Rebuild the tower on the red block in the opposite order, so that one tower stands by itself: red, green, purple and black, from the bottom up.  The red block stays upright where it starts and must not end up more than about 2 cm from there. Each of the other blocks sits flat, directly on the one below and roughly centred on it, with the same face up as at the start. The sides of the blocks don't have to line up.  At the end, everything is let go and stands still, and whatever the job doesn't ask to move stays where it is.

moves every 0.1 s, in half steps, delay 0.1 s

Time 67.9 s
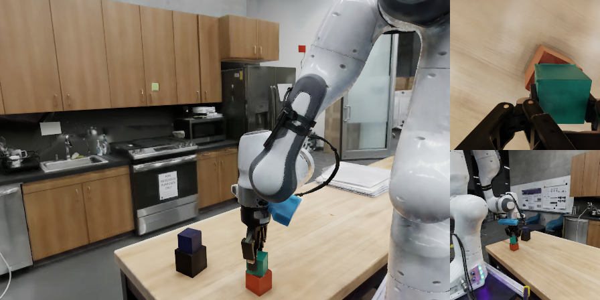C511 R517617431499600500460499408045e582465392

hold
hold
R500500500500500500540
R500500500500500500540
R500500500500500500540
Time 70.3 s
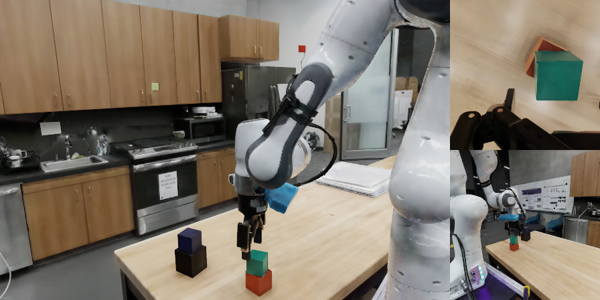C511 R514608433499600500459499409089e588464388

R411394539500510498500
R381422552500512496500
R362448558498514494500
R360480560498514492500
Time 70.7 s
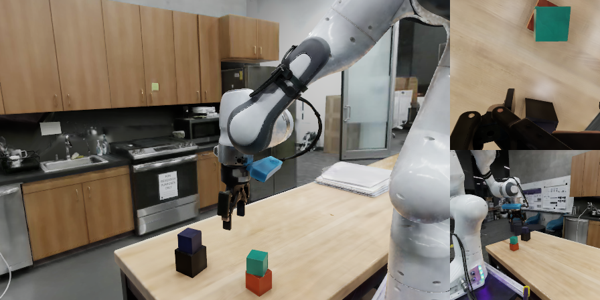C511 R501591439496600501457499410089e590465386

R362506562498514490500
R380524558498514488500
R394534553500512488500
R417538543500510488500
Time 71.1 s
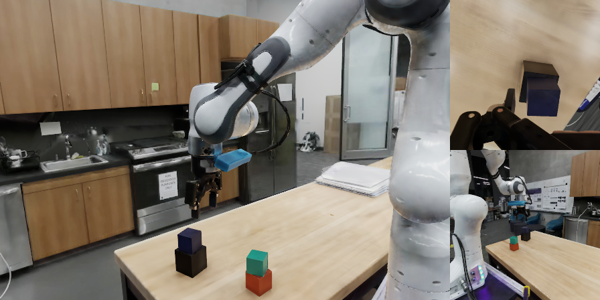C511 R482589447495600499453497412089e576467396

R435538532502510490500
R459530519502508492500
R474522511502506492500
R488512504502506492500
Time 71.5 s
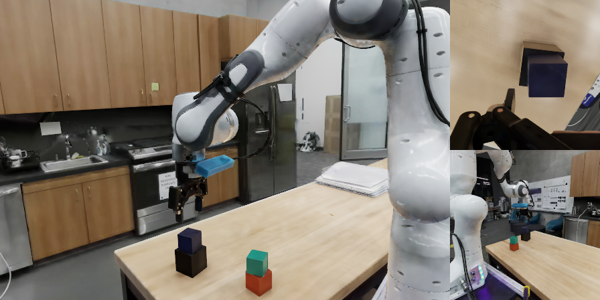C511 R472594452497600498451497413089e566471404

R494504502504504494500
R500500500504504494500
R502500498504504494500
R504500498504504492500
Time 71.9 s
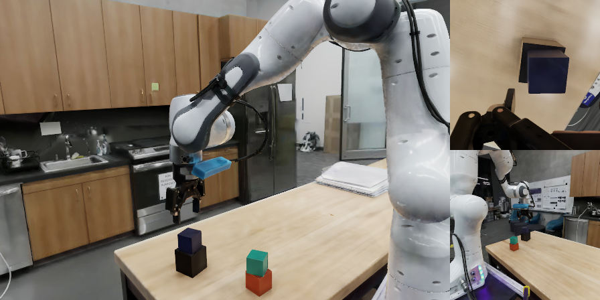C511 R470595453497600498451497413089e564472405

R504500496504504492500
R504500496502504494500
hold
hold
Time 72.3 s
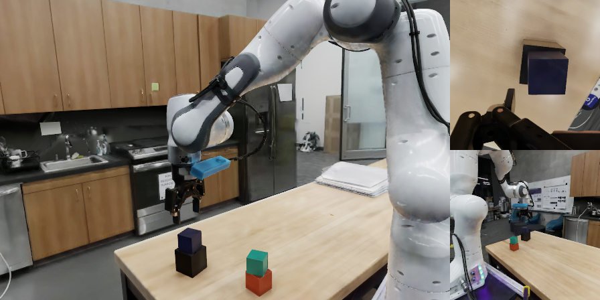C511 R471595453499600500450499414089e564472405

hold
hold
hold
hold
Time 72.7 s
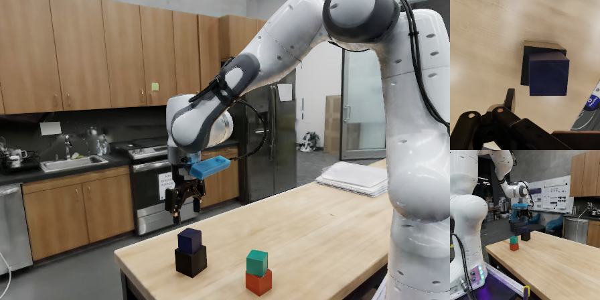C511 R471595453500600500449500414089e563472405

hold
R500512500
R502522502
R504540502500498500500
R504554504
R500564506
R498570506502498506500
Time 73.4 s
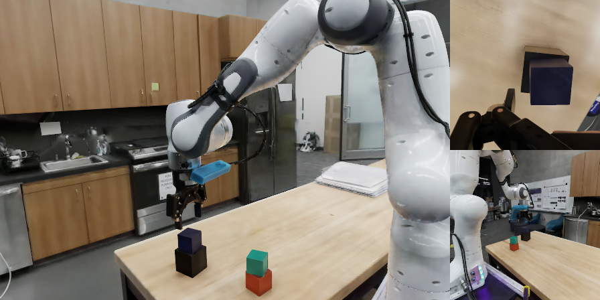C511 R472600453502600498449500414089e561473407

R496566504504498506500
R498558504504498506500
R498542504504498506500
R498528504504500506500
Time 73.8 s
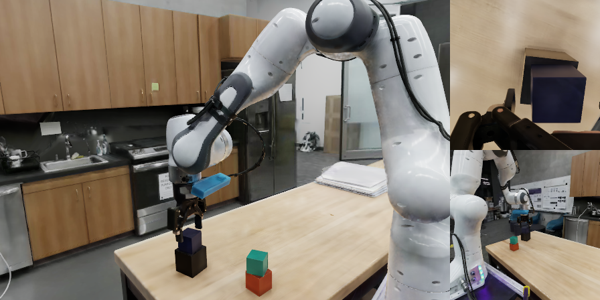C511 R472609453503600498450500413089e557476410

R500516504504500506460
R500508504504500506460
R500504504504500506460
R500502504504500506460
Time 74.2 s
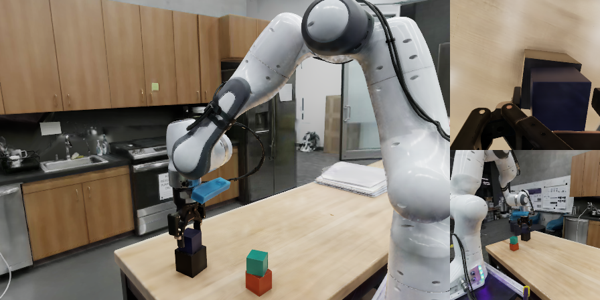C511 R472611453503600498450500413072e556477411

R500502504504500506460
R502502504502500504460
R504502502502500502460
R506502500502500502460
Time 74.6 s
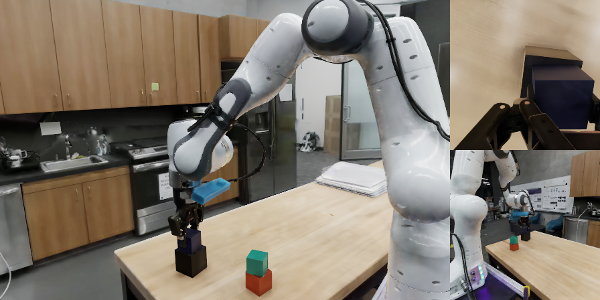C511 R471611453501600499450500413050e556477411

R506502500502500502460
R506502500
R506502498
R506502498
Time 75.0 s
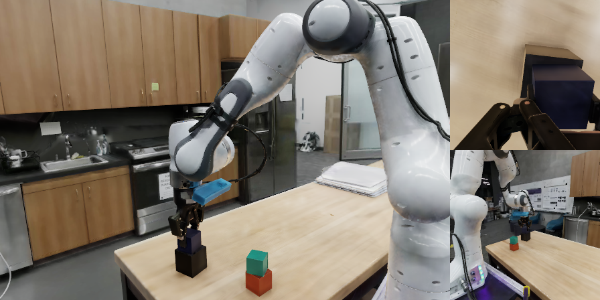C511 R471611453499600500450500413050e557477411

R506502498
R506502498
R506502498
R504502498
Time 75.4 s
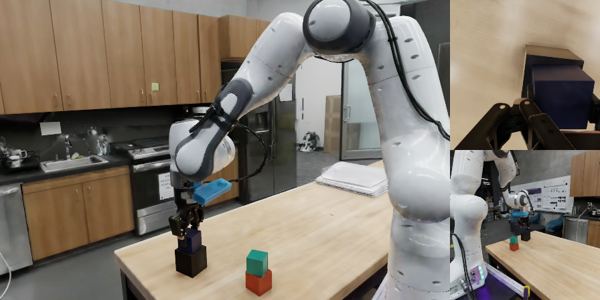C511 R471611454499600500450500413050e557476411

R504502498
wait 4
R502488498
R502472498
R504446498
R504418496
R526394483
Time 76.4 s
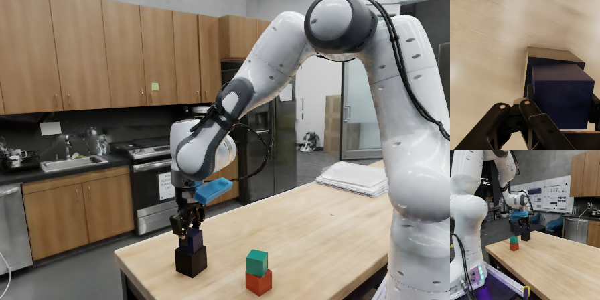C511 R472610454500600501450500413050e558475409

R547382471
R588396447
R624414428
R652432415
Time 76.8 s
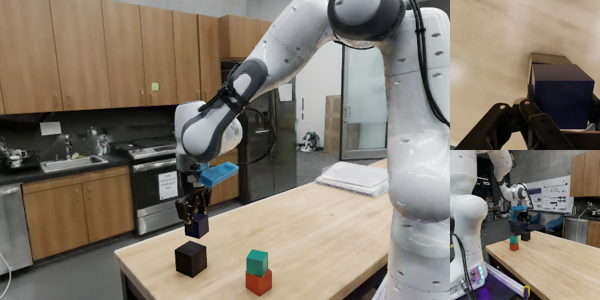C511 R479598451501600502449502414050e568470402

R665444409496496502490
R660458415496496502490
R650468419496496504490
R618494434496496504490
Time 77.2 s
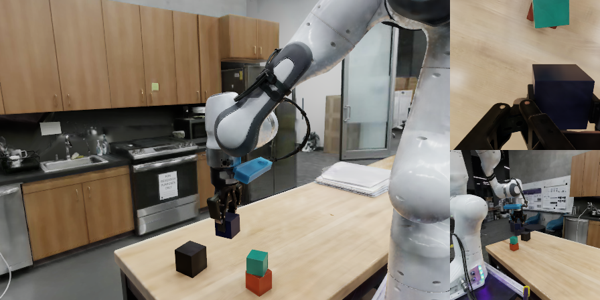C511 R502594440502600501449502414050e586465389

R590514445496496506490
R555526460498496506490
R525532475498496508490
R504522488498496508490
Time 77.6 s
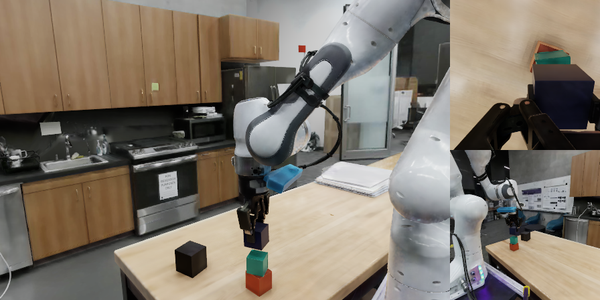C511 R518599432503600500449502414050e598465381

R492510494498496508490
R482498501498496508490
R476492503498496508490
R474488505498496506490
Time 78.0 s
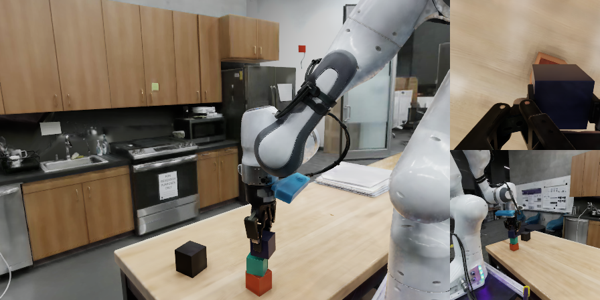C511 R521603430503600501449502414050e598465381

R474486505498496506490
R474486505498496506490
R474486505498496506490
R476486505498496506490
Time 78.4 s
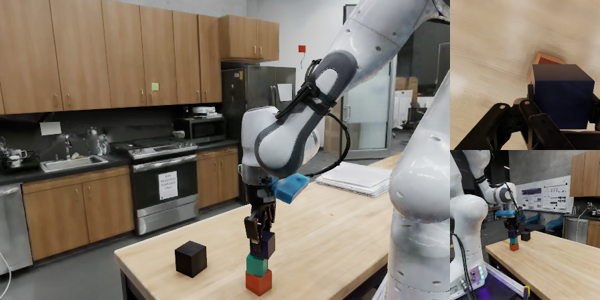C511 R521603430502600500449501414050e598465381

R480488505
R486494502
R494498500
hold
